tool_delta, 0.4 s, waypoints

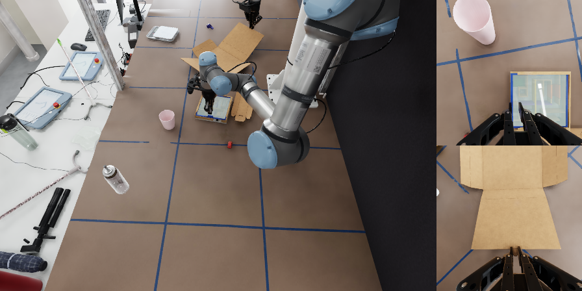R 216 904 1585, 0 100 0, -70 0 71, 14. L -46 950 880, 0 100 0, 22 0 98, 20. Camera 1020, 0 82 57, 100 1 0

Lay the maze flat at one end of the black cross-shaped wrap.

R500534500500500487486 L500500500500500500499
